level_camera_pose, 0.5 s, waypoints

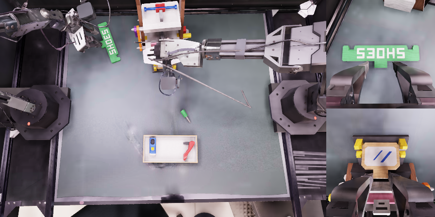R 5 730 353, -3 94 34, -100 0 -10, 23. L -251 746 434, 49 85 19, 37 0 -93, 42. Camera 802, 0 98 21, 100 0 0
R501683338497594534400500490023 L437686359549585519537500407042

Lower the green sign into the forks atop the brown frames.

R501683340498597523400500491000 L437686359549585519536500407042
